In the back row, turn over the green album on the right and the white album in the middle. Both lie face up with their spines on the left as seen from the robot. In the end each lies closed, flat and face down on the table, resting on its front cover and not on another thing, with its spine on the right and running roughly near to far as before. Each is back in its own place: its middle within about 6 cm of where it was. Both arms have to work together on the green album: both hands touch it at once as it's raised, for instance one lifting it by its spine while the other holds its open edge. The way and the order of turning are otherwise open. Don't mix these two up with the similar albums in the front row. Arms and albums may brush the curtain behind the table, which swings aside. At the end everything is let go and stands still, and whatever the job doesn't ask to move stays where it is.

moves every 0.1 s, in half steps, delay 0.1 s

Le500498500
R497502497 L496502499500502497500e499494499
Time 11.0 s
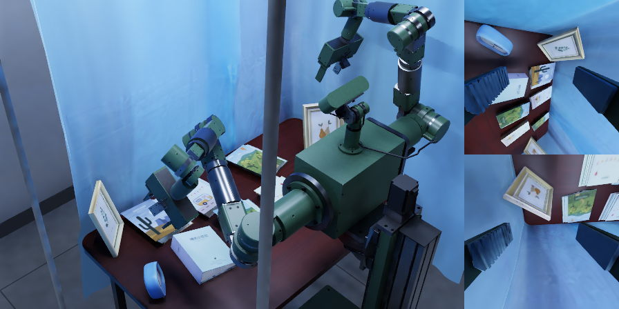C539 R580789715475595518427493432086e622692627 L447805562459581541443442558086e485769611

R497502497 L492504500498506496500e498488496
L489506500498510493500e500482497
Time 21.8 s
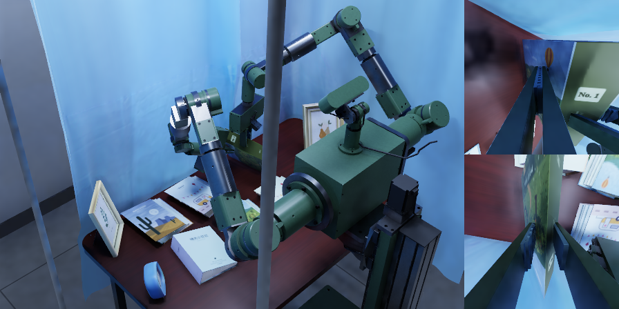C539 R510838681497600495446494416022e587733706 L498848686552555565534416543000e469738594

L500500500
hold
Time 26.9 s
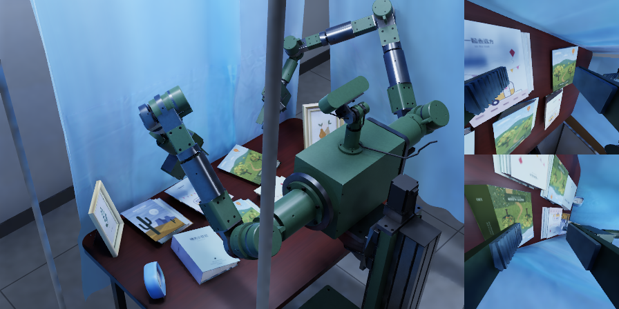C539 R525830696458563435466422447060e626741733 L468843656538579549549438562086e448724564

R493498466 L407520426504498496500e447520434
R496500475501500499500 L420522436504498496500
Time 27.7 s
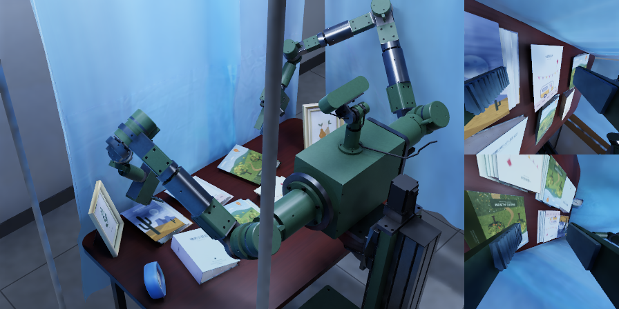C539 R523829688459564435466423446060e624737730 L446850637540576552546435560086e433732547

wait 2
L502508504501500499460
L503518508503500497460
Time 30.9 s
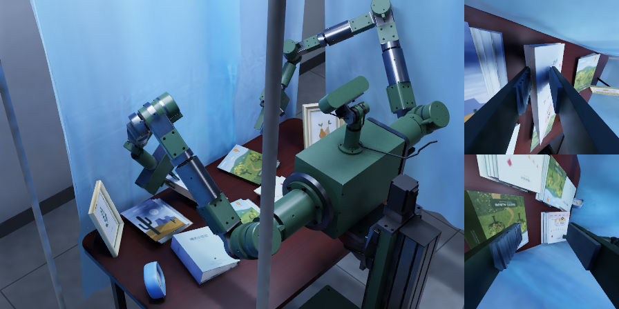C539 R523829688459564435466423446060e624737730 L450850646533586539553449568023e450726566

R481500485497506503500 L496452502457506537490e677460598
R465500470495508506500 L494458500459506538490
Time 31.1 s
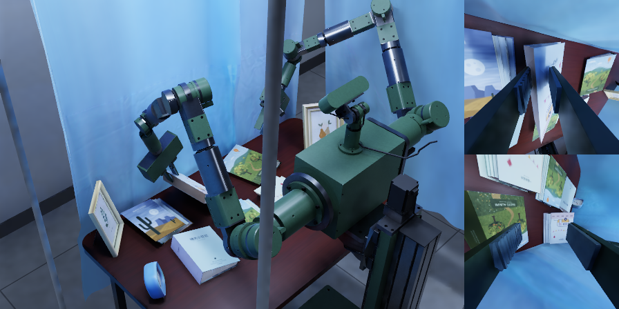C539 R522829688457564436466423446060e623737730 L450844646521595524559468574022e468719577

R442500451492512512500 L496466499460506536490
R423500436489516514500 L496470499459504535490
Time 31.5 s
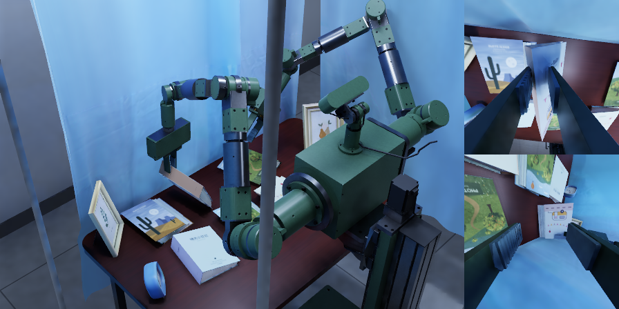C539 R508829677445555437468417455060e617742730 L448836646494600493565509576020e495722592

R420506433490516513500 L504494504460502534490
R420506433490514513500 L504502504461502532490
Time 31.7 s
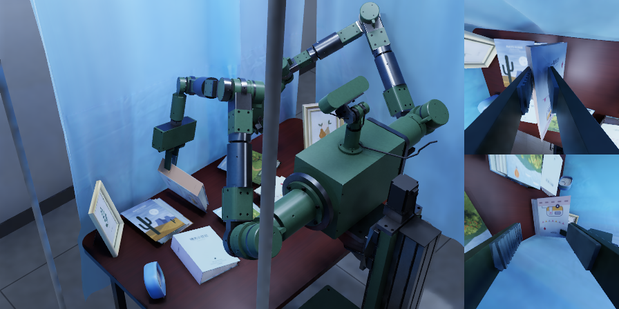C539 R499829670438550439469414460060e612746731 L448835646481596477562529573018e497728597

R419510431490514510500 L509508508467502529490e460566536
R419512431490512510500 L513510512472502523490e457576537
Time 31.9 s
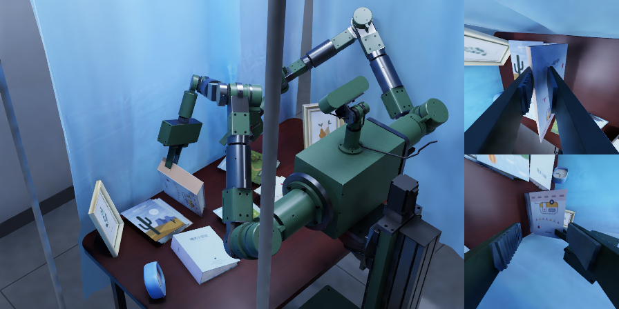C539 R490830663433545441471411465060e605752730 L449835647469588465558547567017e495735601

R420514433493510510500 L516510515479502516490
R420518433493510510500 L516510515483502512490
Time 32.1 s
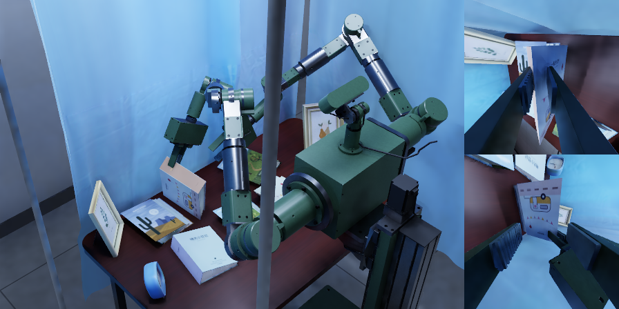C539 R481831656429540443474409469060e598758729 L450836648462582457554557562016e491742605

R430520440495506506500 L510514507492500506490e472548515
R439522448497504503500e440540465 L503518500e468524502
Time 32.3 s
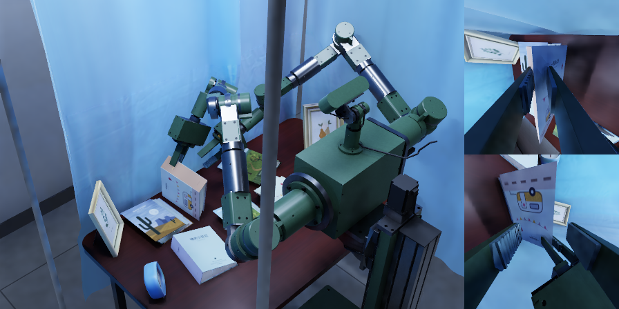C539 R473833649425536444476407472060e591765726 L452837650459578453552562559016e489748608

R454518462 L501512499
R468514473 L500508500
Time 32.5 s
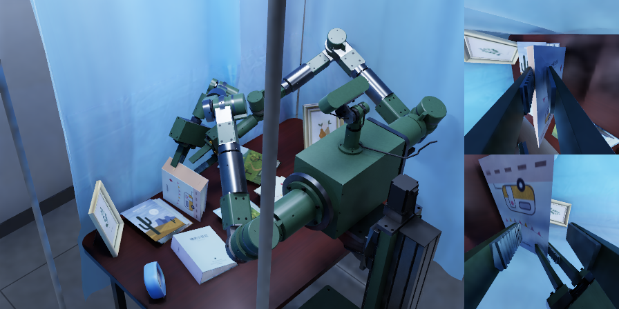C539 R466834644424535445477407473060e585768723 L452837650458578453551563558015e487750608

R485508486 L500506500
R497502494 Le482510499
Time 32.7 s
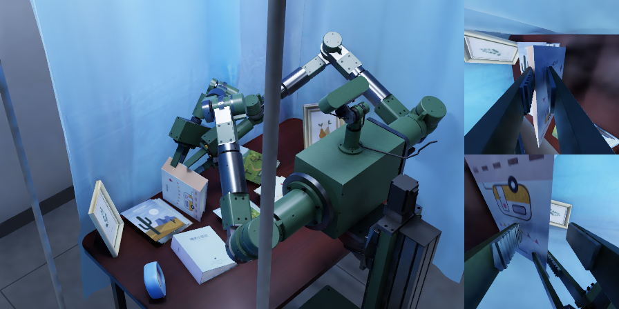C539 R463835641424534445477406473060e582770721 L452837650458578453551563558015e486750608

Le483508498
L501504499
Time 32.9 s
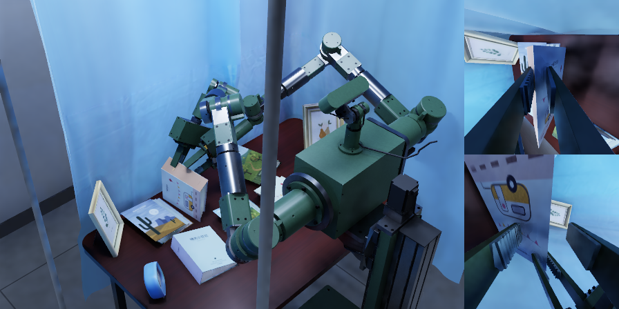C539 R463835641424534445477406473060e581770720 L452837650458577453551563558015e485751608

hold
hold
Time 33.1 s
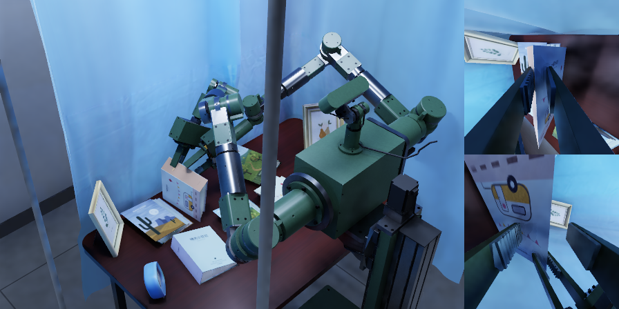C539 R463835641424534445477406473060e581770720 L451837650458577453551563558015e484751607

L503504500
hold
L503504503499500499531
L506502505499500499531
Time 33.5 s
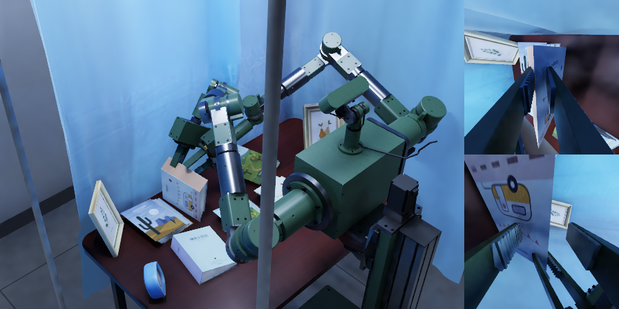C539 R463835641424534445477406473060e581770720 L451838650458577453551563558020e484751608

L504502501500500500519
Le483506498
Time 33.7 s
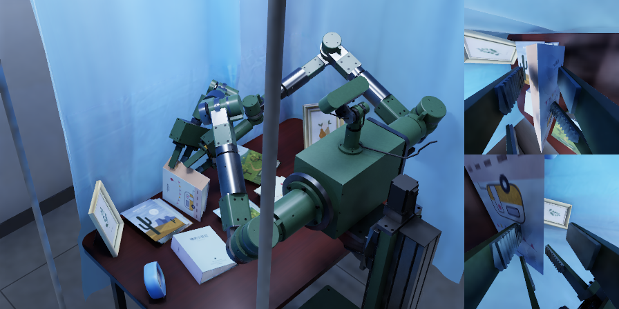C539 R463835641424534445477406473060e581770720 L452839650459578452552563558045e484752608

L501476501501500499500e476496491
L501452501503498497500
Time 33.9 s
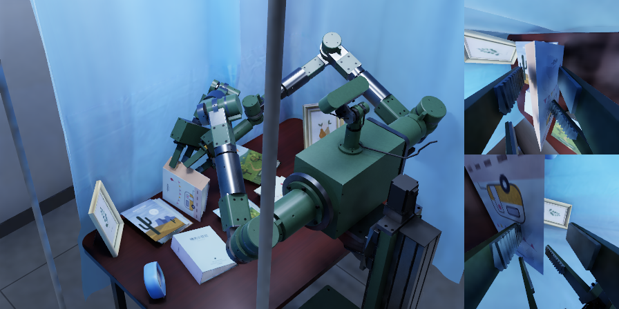C539 R463835641424534445477406473060e581770720 L453838650458578453552563558045e483752607

R506504505499500501500 L488436489517498485500
R510508512497500503500 L475430474530500474500
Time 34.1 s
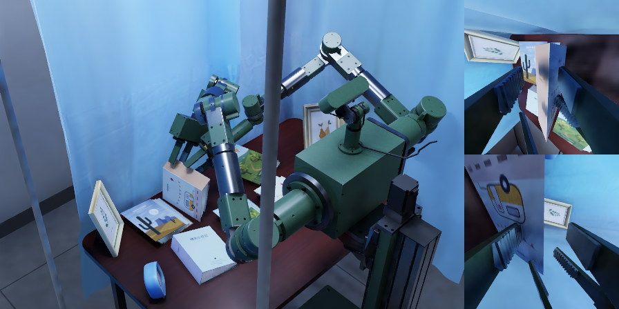C539 R463835641424534445477406473060e582771721 L453833650461580455554560560045e479748604

R518516522501498496500 L461450457535500469500
R525522526505496491500 L456478450536498468500e379426366
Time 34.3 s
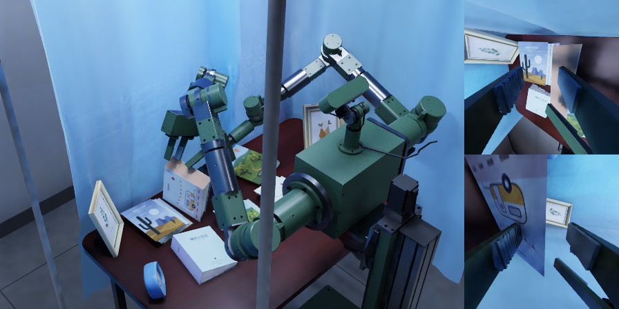C539 R465837643424534445477406473060e583772722 L449826647470589465559546566045e470736593

R525526529508496491500 L469490460533498471500
R528534529510496490500 L481494474530498474500
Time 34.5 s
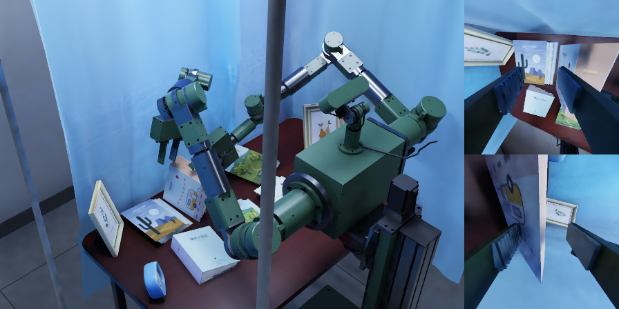C539 R468840646426538444474408471060e584769722 L445825642481595477563530571045e458729580

R525538529510496490500 L500508489530498474500
R523540528507496490500 L513522498530500474500
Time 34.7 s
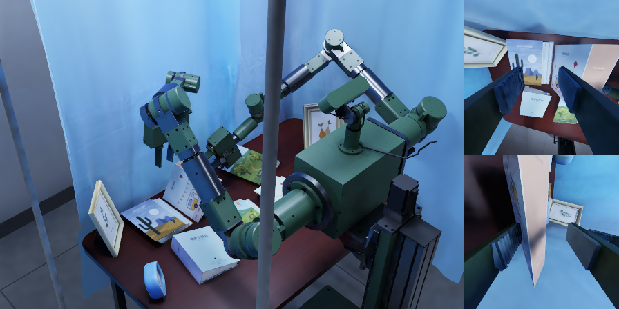C539 R471844649429543445471410467060e585767722 L444825640491599488565515574045e449728570

R520542522507496490500 L529540511530500474500
R518544519508494488500e484478479 L540552519529498475500e458522457
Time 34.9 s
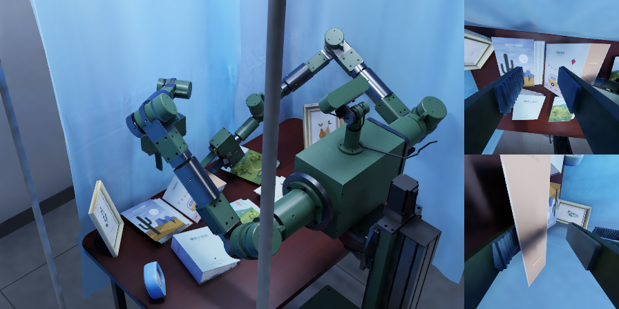C539 R473849653431548445468412464060e585765722 L446828640500600500566500575045e442729562

R515544517508494488500e478478474 L546562524525500477500e470524480
R513544512507496490500 L547566528522500480500
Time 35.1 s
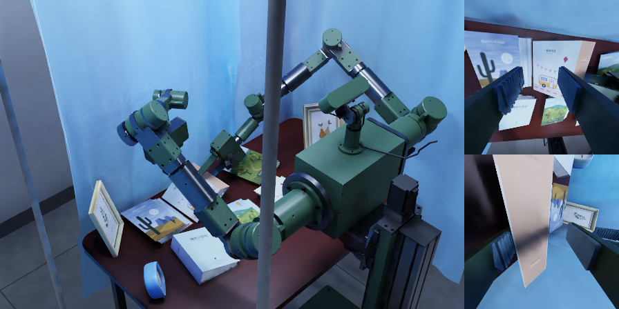C539 R475854654435552445465415461060e583763720 L451835643509599511565486574045e438732558

R509544508507496490500 L545572526518500484500
R507540507508496488500 L543574524515500487500
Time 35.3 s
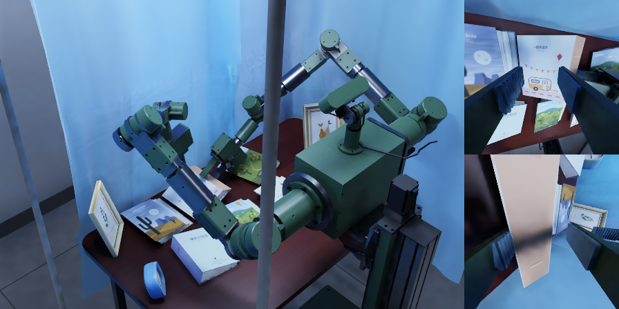C539 R476859656438556446462417458060e581762717 L456842646517597518564475573045e435736558

R506528503505498494500 L534580519510500490500
R504518501 L524586515507500493500
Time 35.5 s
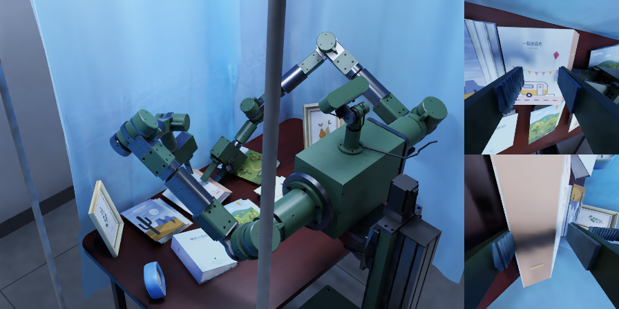C539 R477863656440560446460420455060e579761715 L461850649521595523563469571045e433741559

R510510510 L513566507e505520530
R516504518 L506546500e512506525
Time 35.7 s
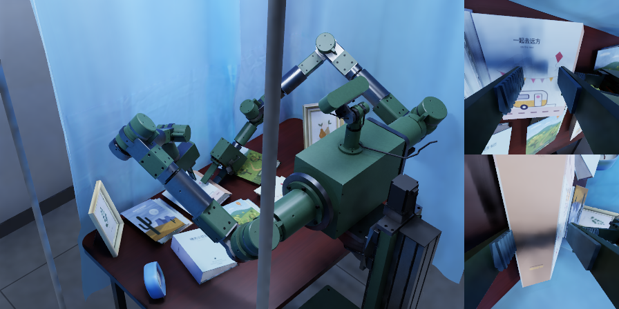C539 R478864657441560446460420455060e579762715 L462859650523594525562466571045e432745562

R520498525 L501528499
R523494528e519484512 L500520500
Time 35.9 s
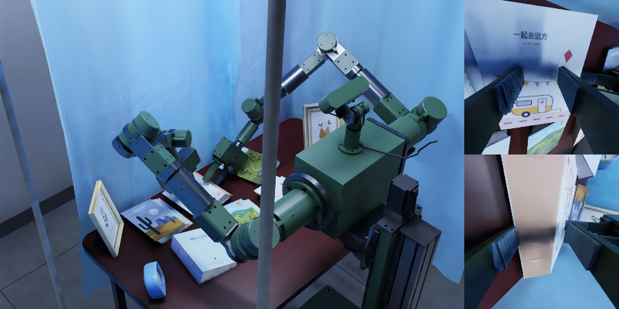C539 R479864659440560447460420455060e580762717 L463863650523594526561465571045e433746564

R516462518e517458500 L500510500
R510432507
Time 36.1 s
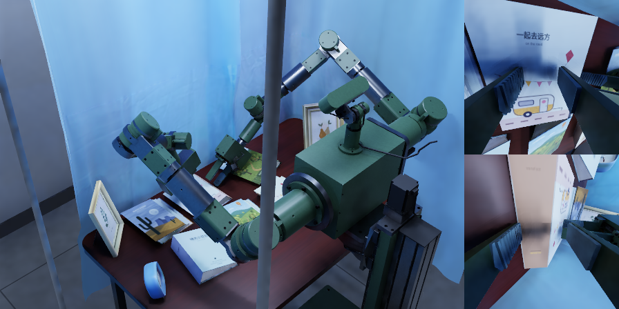C539 R482863661441560446460420455060e582759718 L463864650523594526561465571045e433746565

R510424501 L503472497
R511426500 L505440494
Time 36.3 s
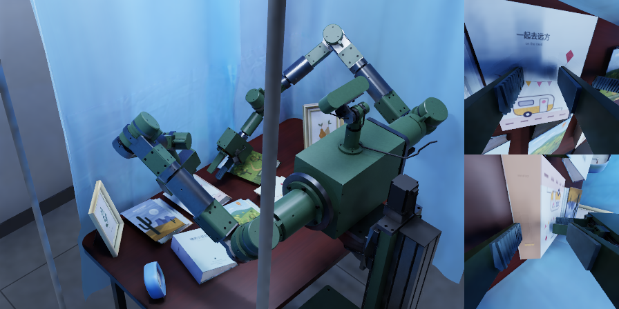C539 R483855662441560447460420455060e585753717 L463864650523594525561466571045e433746565

R513424495 L519406474
R514424491 L533382457
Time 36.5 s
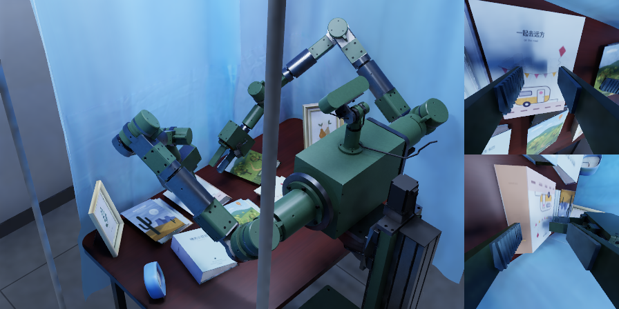C539 R485847662441560447460420455060e587746715 L464857648523594525562466571045e434741562

R512434490 L537394449e538404440
R510444490 L538414445e542412444
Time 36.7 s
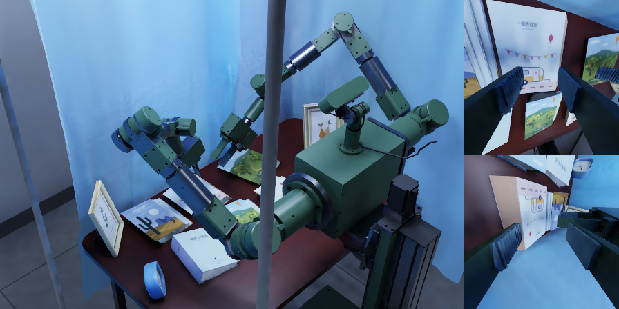C539 R486840661441560447460420455060e590739713 L468845643524594525562466571045e436732555

R507458493 L531438455
R505470494 L523460467
